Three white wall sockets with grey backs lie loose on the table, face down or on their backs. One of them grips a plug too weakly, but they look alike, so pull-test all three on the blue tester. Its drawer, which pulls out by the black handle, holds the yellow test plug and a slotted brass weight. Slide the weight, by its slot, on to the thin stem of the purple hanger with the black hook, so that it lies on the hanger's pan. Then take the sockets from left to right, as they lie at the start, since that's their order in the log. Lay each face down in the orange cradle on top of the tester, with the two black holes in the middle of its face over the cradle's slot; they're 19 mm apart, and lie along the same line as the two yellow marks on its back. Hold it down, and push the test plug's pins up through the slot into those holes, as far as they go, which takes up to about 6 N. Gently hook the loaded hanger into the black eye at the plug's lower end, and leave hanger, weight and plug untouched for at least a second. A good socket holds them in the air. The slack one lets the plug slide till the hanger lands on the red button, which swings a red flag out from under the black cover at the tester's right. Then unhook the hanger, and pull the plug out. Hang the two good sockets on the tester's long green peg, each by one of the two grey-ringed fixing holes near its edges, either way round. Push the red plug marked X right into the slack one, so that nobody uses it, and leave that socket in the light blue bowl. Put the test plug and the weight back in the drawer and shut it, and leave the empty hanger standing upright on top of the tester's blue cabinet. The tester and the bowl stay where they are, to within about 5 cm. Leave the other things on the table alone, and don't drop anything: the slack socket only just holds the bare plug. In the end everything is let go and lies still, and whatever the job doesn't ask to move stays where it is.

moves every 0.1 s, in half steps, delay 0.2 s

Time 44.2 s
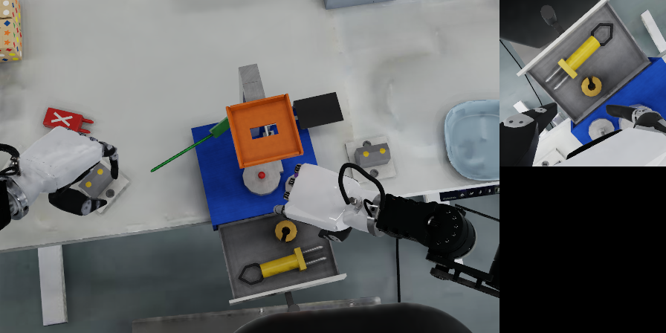C573 R519762305482597485410490543046e610698271 L449748315560576476537500593033e391666245

R478518504506490495500
R480520504506488495500e473490528
R479518506506488495500e473486530
R479508516510492497500
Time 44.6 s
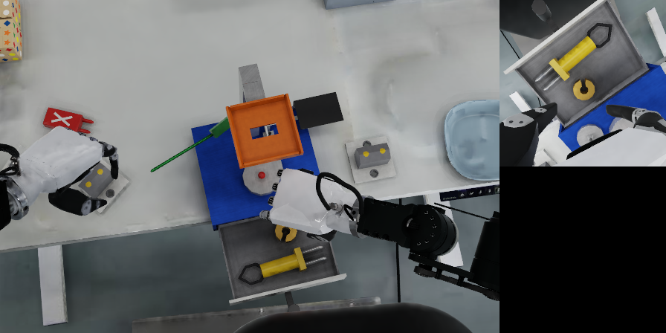C573 R515767304488599488407493535046e605700274 L449748315560576476537500593033e391666245

R481508508508492497500
R490512505504492496500
R495512510502494496500e482482521
R499512510502494498500e484478521
